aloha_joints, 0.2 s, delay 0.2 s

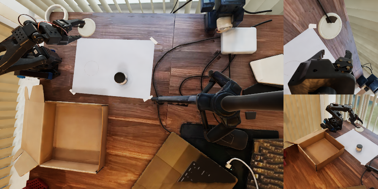R joints -42 -53 60 55 22, 124 114 64, 35 33 -88, 40 80 46, 44. Camera 446 -102 609, -16 4 -99, 98 10 -15
[-0.733, -0.918, 1.039, 0.968, 0.384, 0.38]

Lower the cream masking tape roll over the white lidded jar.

[-0.995, -0.651, 0.865, 1.027, 0.131, 0.36]
